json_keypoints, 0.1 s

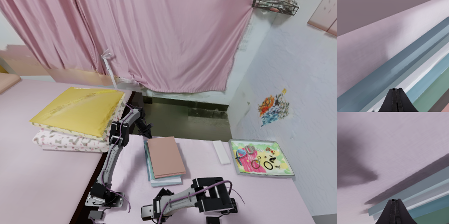R 48 -36 44, 57 -12 -82, 53 81 25, 0. L 403 113 41, -43 -59 -68, 3 -77 64, 0. Camera -119 -13 924, 67 0 -74, 4 -100 3
{"right": {"points": [-20.2, -21.9, 141.6, 42.3, -44.2, 41.1, 52.9, -28.0, 46.1]}, "left": {"points": [454.5, 184.5, 123.0, 403.6, 105.8, 47.3, 403.0, 121.1, 34.5]}}

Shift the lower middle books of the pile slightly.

{"right": {"points": [-18.7, -21.6, 109.8, 42.9, -41.8, 8.3, 53.5, -25.7, 13.5]}, "left": {"points": [454.5, 190.4, 113.0, 410.0, 113.0, 32.2, 410.5, 128.5, 19.6]}}
